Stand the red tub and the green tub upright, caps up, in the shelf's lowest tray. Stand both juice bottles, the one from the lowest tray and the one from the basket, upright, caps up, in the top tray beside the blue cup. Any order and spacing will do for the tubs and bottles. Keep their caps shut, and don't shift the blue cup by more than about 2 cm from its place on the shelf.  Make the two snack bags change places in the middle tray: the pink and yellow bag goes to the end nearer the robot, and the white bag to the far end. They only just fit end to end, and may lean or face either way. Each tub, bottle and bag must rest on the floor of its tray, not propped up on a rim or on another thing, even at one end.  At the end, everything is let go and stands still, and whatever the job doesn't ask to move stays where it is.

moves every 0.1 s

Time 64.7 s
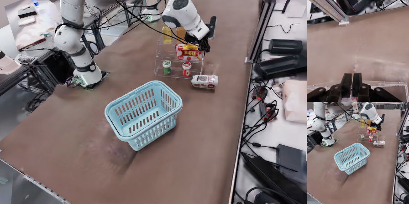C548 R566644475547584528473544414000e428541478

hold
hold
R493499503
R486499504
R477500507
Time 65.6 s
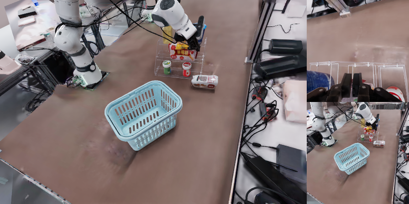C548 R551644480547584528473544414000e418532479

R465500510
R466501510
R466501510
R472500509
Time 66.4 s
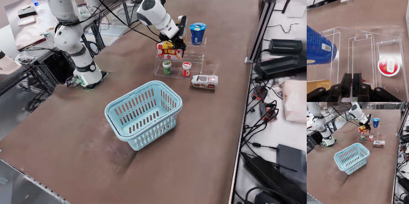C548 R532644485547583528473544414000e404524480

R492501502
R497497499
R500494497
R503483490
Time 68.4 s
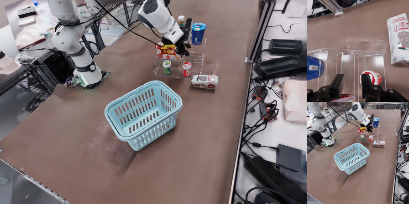C548 R537638464549582531473547416033e406525474

R513503468502499499533
R513504468502500499526
R513504467503500499519
R514504467503500499512
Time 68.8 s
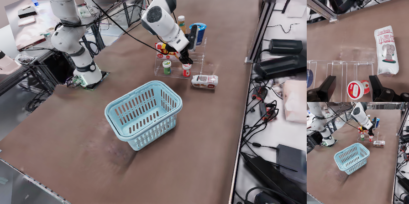C548 R541640450549581533474550417060e412529469

R514503467502500499506
R513507468502500499500
R512511471
R509520474
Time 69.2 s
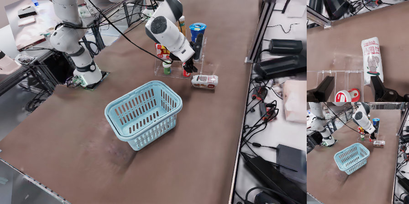C548 R545643437550580535474552419062e418534463

R506523481501499499500
R503518491
R502514495
R502513496
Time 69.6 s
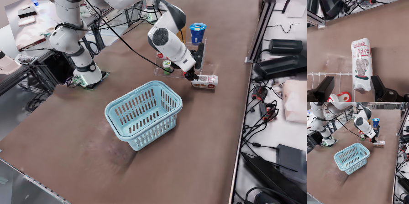C548 R545651432550579536475553419062e422538460

R501516497
R502514496
R502509497
R502504498
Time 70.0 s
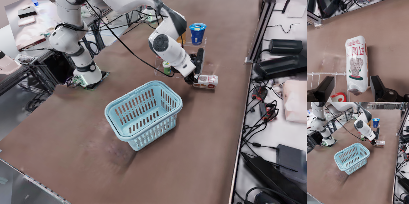C548 R545655431550579536475553419062e423540459

R502506498
R502506499
R502508498
R502508498
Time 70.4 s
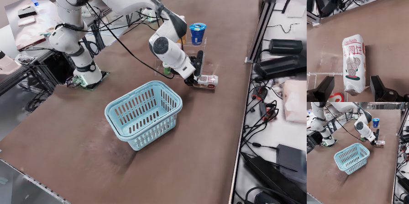C548 R545658431550579536475553419062e424541458

R502505498
R502503499
R502500500
R502500500
R502500500
R502500500
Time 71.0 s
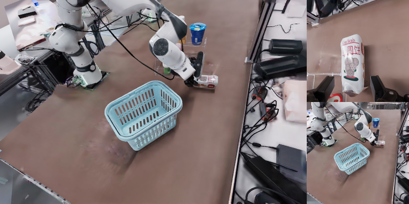C548 R545659430550579536475553419062e425542458

hold
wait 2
R507509506
R514518512500501500500
R518525514
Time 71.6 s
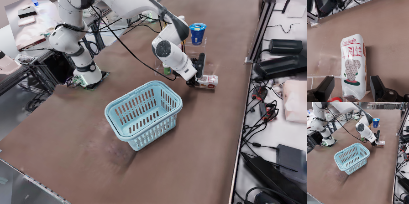C548 R548664433550579536475553419062e427545458

R517524511
R514518508
R513518507
R508511505500500500460
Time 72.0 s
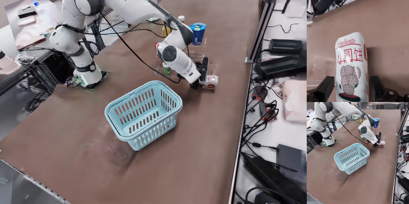C548 R554672437550579536474553419061e433552458

R504503502500500500460
R500497499500500500460
R498498499500500500460
R498499501500500501460
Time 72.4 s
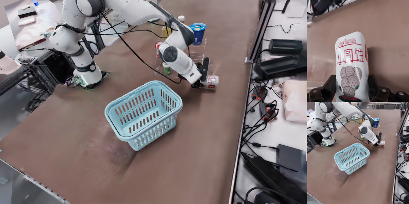C548 R554672437551579536474553419048e433553458

R498499501500500501460
R499499501500500500460
hold
hold
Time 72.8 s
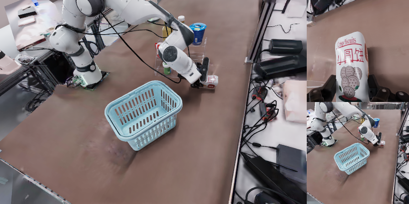C548 R554672437550579536474553419048e433552458

hold
hold
R500486500
R500472500
R499460500
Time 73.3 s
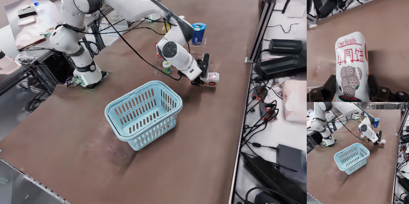C548 R555664437551578535475553419048e431549459

R498461501
R498481501
R499496501
R499506500
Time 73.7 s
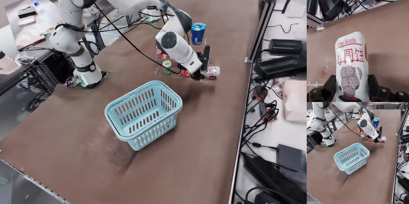C548 R554657437550579536474553419048e428544460

R501503499
R502498500
hold
hold
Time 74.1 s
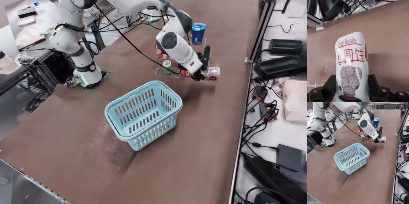C548 R554657437551579535474553419048e427544460

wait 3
R493488505
R486476510
R477459516500501499490
R472454519
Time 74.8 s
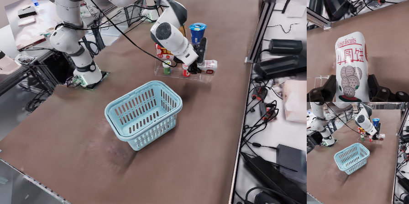C548 R548645442552578536474554420048e420536463

R472462522499501499490
R475471525
R481485528
R484492530
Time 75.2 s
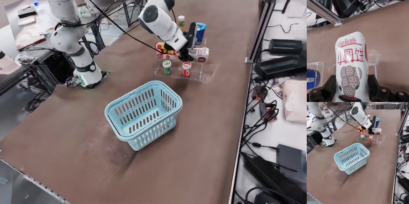C548 R539634453552578535475554419048e408526469

R487498531
R488501533
R493502533
R498503532
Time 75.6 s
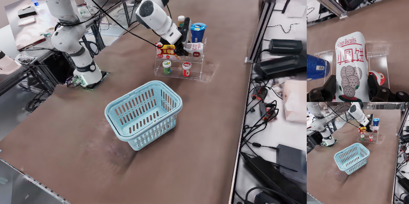C548 R535635467552578535474553419048e403523473

R504505530
R507506529
R510507528
R511507528
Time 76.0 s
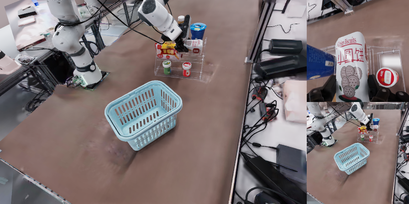C548 R537637478552578535474553419048e405524476

R510510524
R508514519
R506518509
R504518503
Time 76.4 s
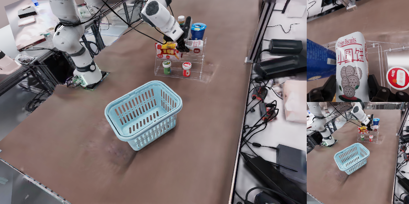C548 R540643486552578535474553419048e410526477

R502512500
R502509500
R502508500
R502510499
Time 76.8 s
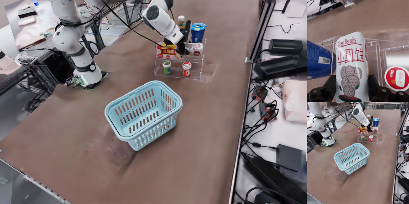C548 R540648486552578535474553419048e412528477

R502509498
R502503499
R501504499
R501506499
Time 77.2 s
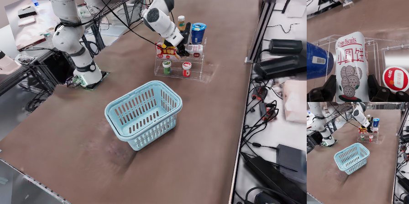C548 R540650485552578535474553419048e414529477

R501508499
R502505499
R502501499
hold
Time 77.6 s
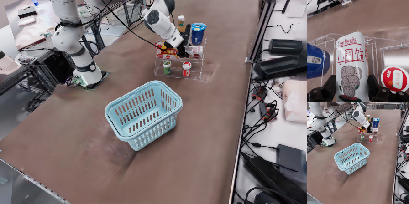C548 R540651485552578535474553419048e415530477

hold
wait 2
R501500500499501500514
R501500500499501500514
R500500501500500500514
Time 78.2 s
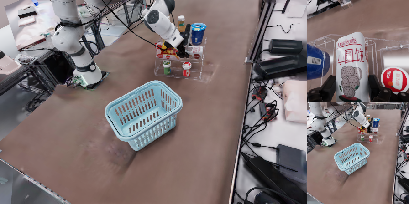C548 R540651485553578534474553419055e415530477

R500500500500500500510
hold
hold
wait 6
R493491496
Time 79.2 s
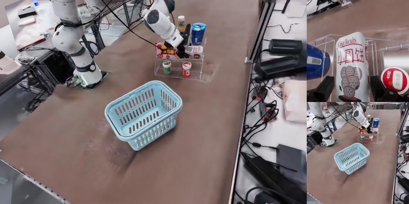C548 R540651485553578534474553419062e414529477

R486481492
R479470486
R477467483
R474465475
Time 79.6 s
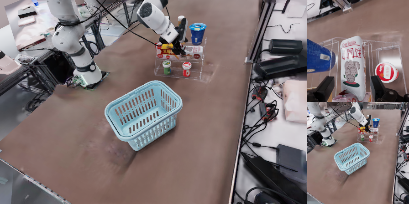C548 R533640478553578533474552419062e403523476

R471461472
R471462474
R474467478
R485483487
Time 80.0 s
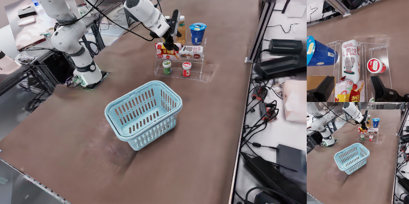C548 R524626469553578533474553419062e389518476

R492492494
R498499500
hold
hold
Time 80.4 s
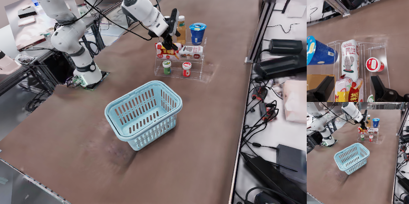C548 R522624467553578533474553419062e386517476

hold
hold
hold
hold
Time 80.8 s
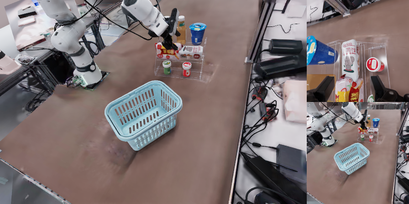C548 R522624468553578534474553419062e386517476

hold
hold
hold
hold
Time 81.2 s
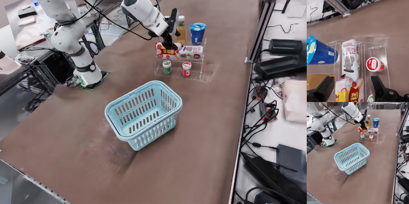C548 R522624468553578534474553419062e386517476

hold
hold
hold
hold
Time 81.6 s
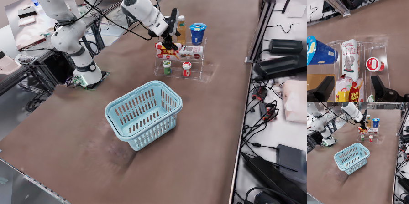C548 R522624468553578534474553419062e386517476

done
